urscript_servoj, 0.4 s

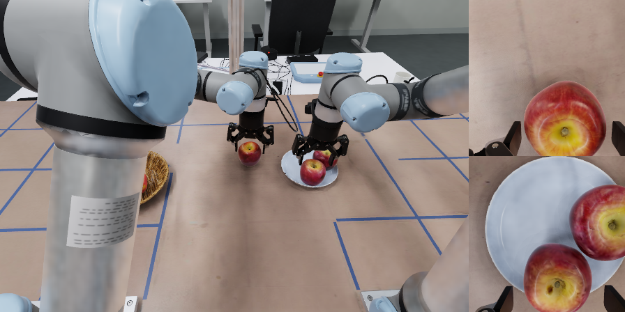R joints 93 -81 121 -131 -91 8, 458 -214 80, 0 0 -100, -7 -100 0, 88. L joints -114 -124 -88 -58 90 -15, 556 -24 52, -1 0 -100, -17 -99 0, 88. Camera -90 43 625, 74 -2 -68, -3 -100 -1
servoj([1.6234, -1.4140, 2.1146, -2.2878, -1.5864, 0.1310]) # right
rq_move(1) # right
servoj([-1.9982, -2.1650, -1.5300, -1.0141, 1.5701, -0.2619]) # left
rq_move(1) # left

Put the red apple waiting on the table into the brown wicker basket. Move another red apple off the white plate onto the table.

servoj([1.6195, -1.3474, 2.1576, -2.3932, -1.5858, 0.1272]) # right
rq_move(0) # right
servoj([-1.9967, -2.1868, -1.5412, -0.9823, 1.5698, -0.2602]) # left
